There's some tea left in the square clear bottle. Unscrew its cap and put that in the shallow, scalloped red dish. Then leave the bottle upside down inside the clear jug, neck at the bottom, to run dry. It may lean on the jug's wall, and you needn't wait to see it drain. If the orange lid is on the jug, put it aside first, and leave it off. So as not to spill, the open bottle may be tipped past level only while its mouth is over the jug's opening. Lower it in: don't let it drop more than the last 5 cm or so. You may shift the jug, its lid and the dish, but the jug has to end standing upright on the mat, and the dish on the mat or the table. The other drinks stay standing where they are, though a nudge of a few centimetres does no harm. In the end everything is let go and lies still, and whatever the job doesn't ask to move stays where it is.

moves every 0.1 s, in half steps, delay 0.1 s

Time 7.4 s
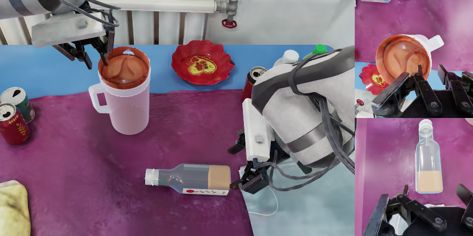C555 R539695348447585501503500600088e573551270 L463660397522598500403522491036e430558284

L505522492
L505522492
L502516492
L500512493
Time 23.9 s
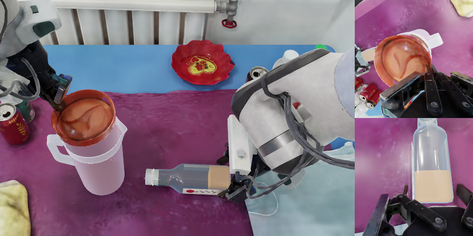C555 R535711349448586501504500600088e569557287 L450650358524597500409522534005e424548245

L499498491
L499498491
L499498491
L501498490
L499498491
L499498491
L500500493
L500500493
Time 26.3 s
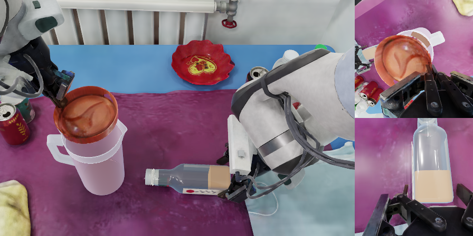C555 R535711349448586501504500600088e569557287 L452647359524597502408522534005e425548245

L547514615494512502495
L549522618491514501495
L552526619491516501495
L554526617493518500495
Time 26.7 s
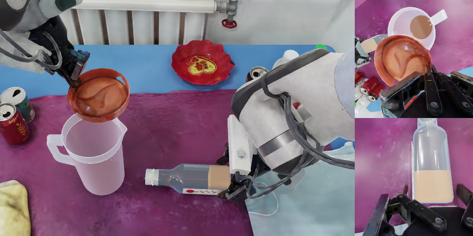C555 R535711349448586501504500600088e569557287 L457647372523597500410521538005e427549257

L542522592493516500495
L541532586496518500495
L540544584496520500495
L544554591496522500495
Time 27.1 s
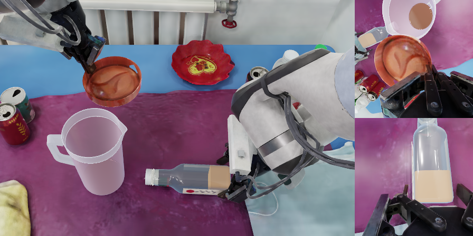C555 R535711349448586501504500600088e569557287 L463650383522597497412521542005e429553271

L535546573496518500495
L533562567496518500495
L530576562496518500495
L530590562494520502495
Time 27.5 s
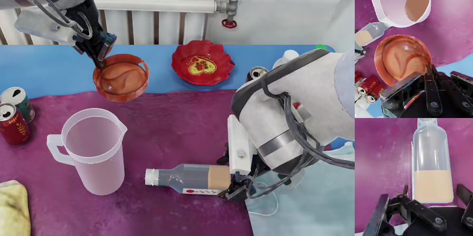C555 R535711349448586501504500600088e569557287 L467656391522597495415522547005e431557282

L525574550496516500495
L522582545497516499495
L519590538497518499495
L517602534497520499495
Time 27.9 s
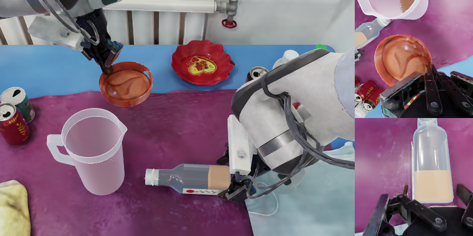C555 R535711349448586501504500600088e569557287 L469665395521597491417523552005e432562290

L516584532500516500495
L514590529500516500495
L512596526500518500495
L512606523500520500495
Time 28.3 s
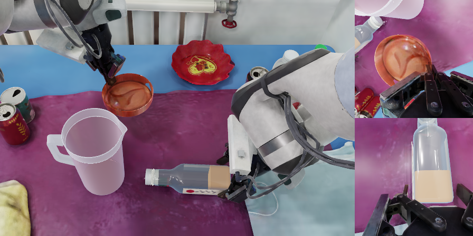C555 R535711349448586501504500600088e569557287 L469677397520597488421523556005e433567296

L512586523500516500495
L512592523500512500495
L510594522500510500495
L509598521500510500495
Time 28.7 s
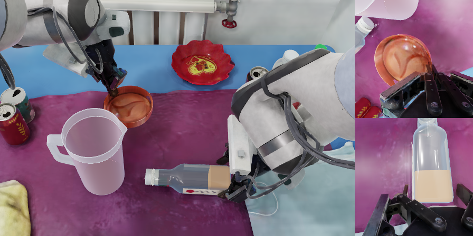C555 R535711349448586501504500600088e569557287 L469688397519597486424523560005e434571300

L510588520500508500495
L510582520502508499495
L510572520502506499495
L509564518502506499495
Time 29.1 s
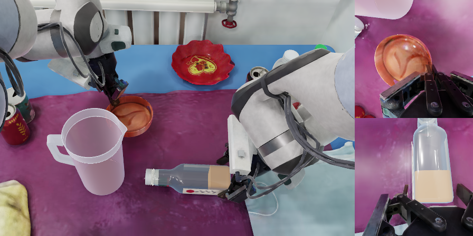C555 R535711349448586501504500600088e569557287 L469698397519597486424523561005e434575304

L509558518502506499495
L509552518502506499495
L509544518502506499495
L508544516
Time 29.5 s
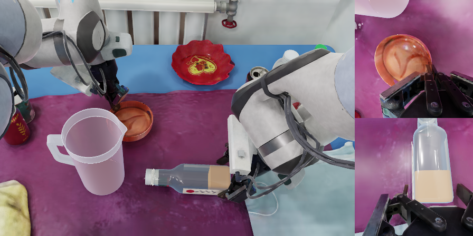C555 R535711349448586501504500600088e569557287 L470703397518597486425523561005e435578306

L508544516
L510546515
L510546515
L510542515
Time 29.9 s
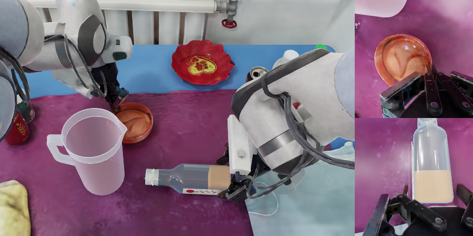C555 R535711349448586501504500600088e569557287 L470705397518597486425523561005e435579307

L508536516
L508532516
L507528515
L507528515
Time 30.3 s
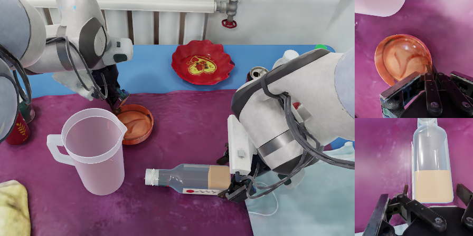C555 R535711349448586501504500600088e569557287 L470707398519597486425523561005e435580308

L509528513
L509528513
L509528513
L507528515
L507528515
L508526512
L506522510
L506518510
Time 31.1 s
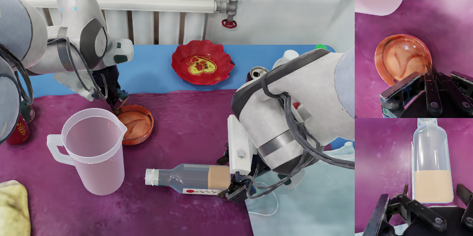C555 R535711349448586501504500600088e569557287 L470708398519597486425523562005e435581309

L505516508
L505516508
L505518508
L505518508
L505518508
L505518508
L505518508
L504516507
L506512506
